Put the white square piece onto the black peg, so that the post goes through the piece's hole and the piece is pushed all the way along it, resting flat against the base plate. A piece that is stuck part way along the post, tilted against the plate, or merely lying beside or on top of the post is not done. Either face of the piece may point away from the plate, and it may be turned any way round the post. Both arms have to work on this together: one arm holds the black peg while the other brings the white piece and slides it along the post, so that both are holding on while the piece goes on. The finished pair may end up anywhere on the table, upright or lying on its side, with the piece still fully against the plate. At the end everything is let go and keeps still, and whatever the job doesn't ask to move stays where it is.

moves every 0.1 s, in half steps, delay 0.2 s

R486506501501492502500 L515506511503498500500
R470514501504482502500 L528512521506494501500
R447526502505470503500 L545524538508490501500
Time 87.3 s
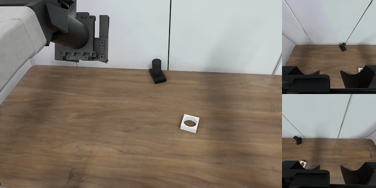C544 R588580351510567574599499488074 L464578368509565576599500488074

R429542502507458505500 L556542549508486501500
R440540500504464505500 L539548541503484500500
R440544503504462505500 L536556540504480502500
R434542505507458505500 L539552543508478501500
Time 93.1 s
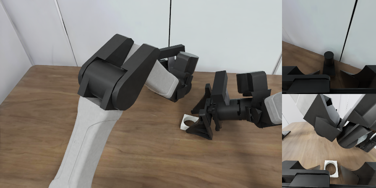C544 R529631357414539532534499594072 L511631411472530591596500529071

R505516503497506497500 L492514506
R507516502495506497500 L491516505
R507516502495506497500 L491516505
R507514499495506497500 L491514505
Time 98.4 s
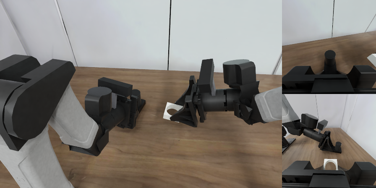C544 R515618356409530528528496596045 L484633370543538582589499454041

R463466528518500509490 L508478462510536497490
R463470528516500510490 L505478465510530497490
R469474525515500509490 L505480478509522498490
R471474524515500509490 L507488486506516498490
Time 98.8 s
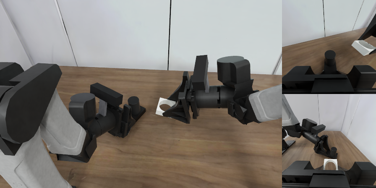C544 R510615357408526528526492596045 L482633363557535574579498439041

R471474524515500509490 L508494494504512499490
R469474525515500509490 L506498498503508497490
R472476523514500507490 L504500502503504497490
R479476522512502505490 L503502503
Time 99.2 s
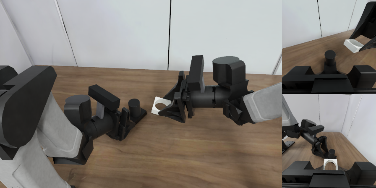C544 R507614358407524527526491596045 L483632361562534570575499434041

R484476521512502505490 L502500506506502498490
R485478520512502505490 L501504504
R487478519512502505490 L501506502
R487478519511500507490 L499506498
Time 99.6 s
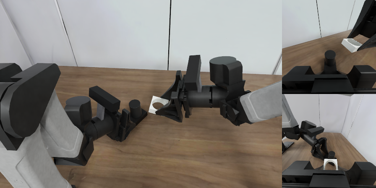C544 R505614358407523528526490596045 L483633361563532570574499433041

R488480517509500505490 L497506497
R489482515508500504490 L499506496
R494486508505500503490 L499506496
R495494504 L499506496
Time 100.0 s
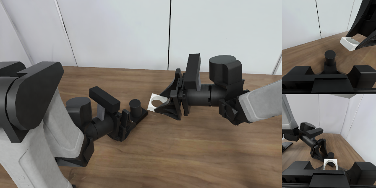C544 R504613360407521528526488596045 L484633361564531570574500433041

L499506496
L499506496
L499506496
L497506497
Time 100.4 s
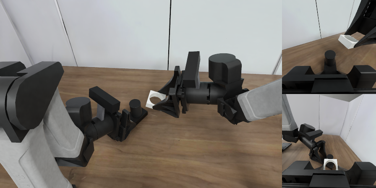C544 R503611361406519529527486595045 L483633361564531570574500433041

L497506497
L499506498
L500506497
L499506498
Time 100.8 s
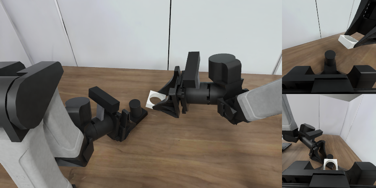C544 R503611361406519529527486595045 L483633361564531570574500432041

R481502508499504498490 L499506498
R461504519499508498490 L499506498
R440506521 L499506498
R430508519500504500490 L500506497
R442510514501502502490 L499506498
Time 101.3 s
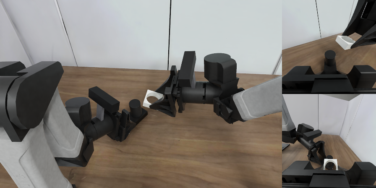C544 R500612362407520530528486595045 L483633361564531570574500432041

R455510514504500502490 L499504498
R475512510 L500504497
R488512507504500502490 L499504498
R495516504 L500504497
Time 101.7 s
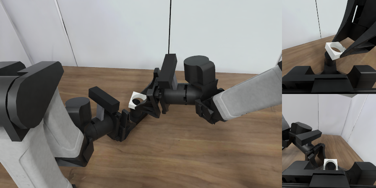C544 R490615364407521529527487595045 L483633361564531570574500432041

R497520503500500500490 L500504497
R497524503496500495490 L500504497
R497530503490500490490 L500504497
R498540501480500483490 L500504497
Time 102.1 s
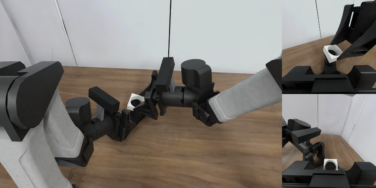C544 R489617365407520529527486595045 L483633361564531570574500432041

R502550499473500473490 L500504497
R505556496469500469490 L500504497
R505560493466500466490 L500504497
R505558493476500474490 L500504497
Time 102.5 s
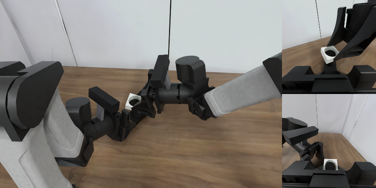C544 R488619366407526527526491596045 L483633361564531570574500432041

R506554492485500479490 L500504497
R506550492491500486490 L501504494
R508538494494500489490 L501504494
R505528496496500493490 L502504496
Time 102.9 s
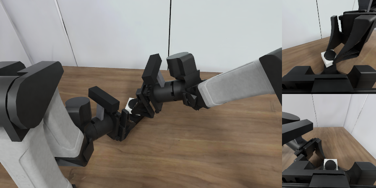C544 R487624367411538524526498597045 L483633362564531571574500433041

R502522496 L502504496
R502524496 L502504496
R502522496 L500504497
R502516496 L499504496
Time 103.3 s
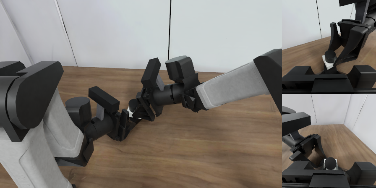C544 R488628367412540524526499597045 L483633362564531571574500433041

R502510496 L500504497
R502510496 L500504497
R502510496 L500504497
R502510496 L500504497
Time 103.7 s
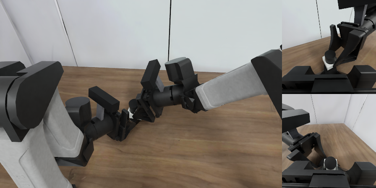C544 R488629367412541524526499597045 L483633362564531571574500433041

R502510496 L500504497
R502508496 L500504497
R502508496 L500504497
R502508496 L500504497
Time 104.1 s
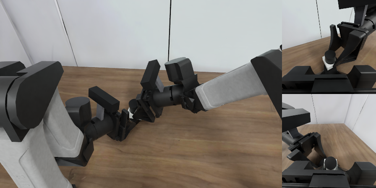C544 R488629367412541524525498597045 L483633362564531571574500433041

R502508496 L500504497
R502508496 L500504497
R502508496 L500504497
R502506496497500500522 L500504497
R502504496497500500522 L500504497
R502500496497500500521 L500504497498500501522
R503490497 L500504497498500501522
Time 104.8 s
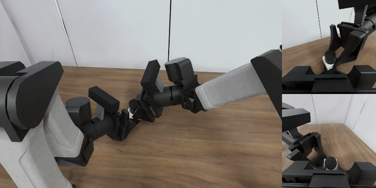C544 R488629366412541524525498597053 L483633362564531571574500433041

R518480490 L497502497498500501521
R534466488 L494494508
R556446483501500502509 L483490501501494502500
R571426475501498502509 L475484492501494502500
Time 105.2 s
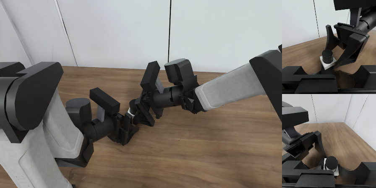C544 R488630366413542524526499597065 L484634360566532568572499430063

R564418486504498505505 L473482489503494500500
R559402490506496508500 L465470482506494501511
R554398487508496506500 L462454479508496501512
R546410480507494505500 L465452482510496500507
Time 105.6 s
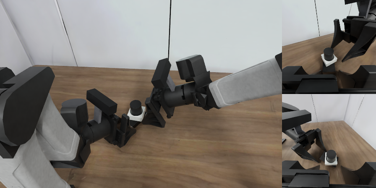C544 R497626363414545523527501596074 L482634357566534567572496431064

R547412482507496505500 L467432488516500500500
R550416482505496506500 L473416489520504502500
R538432484505496506500 L474404493525506502500
R527446488505496506500 L480404501527508504500
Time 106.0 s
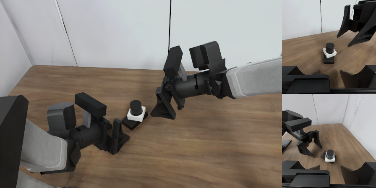C544 R504616362414544523526501596074 L476631349562539568576491436074

R511458491507496505500 L484414508524510504500
R505464491507496505500 L487420513524510504500
R505462496508496506500 L488422520529508504500
R503458497511496507500 L488422526532508504500
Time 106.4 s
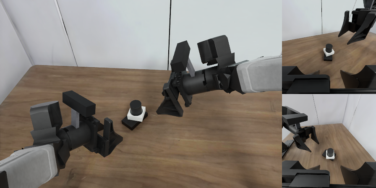C544 R507614361414545523526502596074 L472625344562540567576489436074

R503462500511498507500 L487422531535506508500
R504472502508498506500 L484418537538506508500
R503488503 L483414540542506510500
R501500504 L480414542542506510500
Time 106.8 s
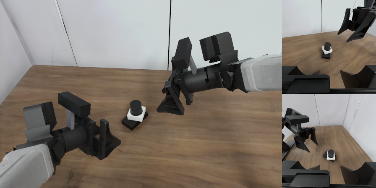C544 R507609360412543522525500597074 L472624340564541565575484436074

R500504503 L484418544543506511500
R498502504 L487424547543506511500
R498502504 L487428550543506511500
R498502504 L485428551543504511500
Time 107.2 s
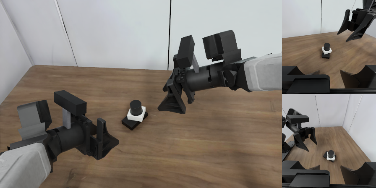C544 R508608360412541522524500597074 L471621339565541564575483436074

L484428552543504511500
L485428554544504513500
L485434551541502512500
R500504500 L487446544536502512500
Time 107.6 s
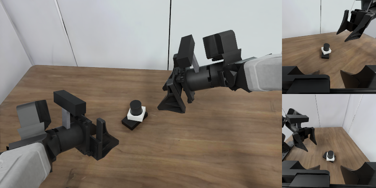C544 R508608360412541523524499597074 L471620339565540564574484435074

R500504500 L490460535529500510500
R500504500 L492472528522500508500
R500504500 L492478522518500506500
R500504500 L494484518514500504500
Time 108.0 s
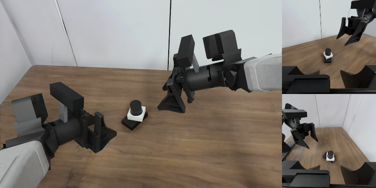C544 R508608360412541523524499597074 L470615343565535568574493433074

R500504500 L497490513510500502500
L498494507
hold
L502504499
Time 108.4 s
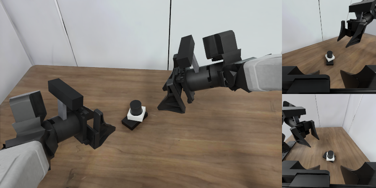C544 R508608360412541523524499597074 L469612345564532570574499433074

L500506497
L500506497
L502506496
L500506497
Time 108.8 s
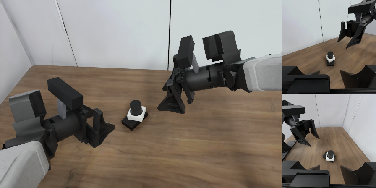C544 R508608360412541523524499597074 L469612346564531570574500433074

L500506497
L500506497
L500504497
L500504497
L500504497
L500504497
L500504497
L500504497
L500504497
L500504497
L502504496
L502504496
L502504499
hold
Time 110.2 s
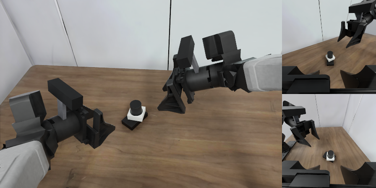C544 R508608360412541523524499597074 L469612345564531570574499433074

done
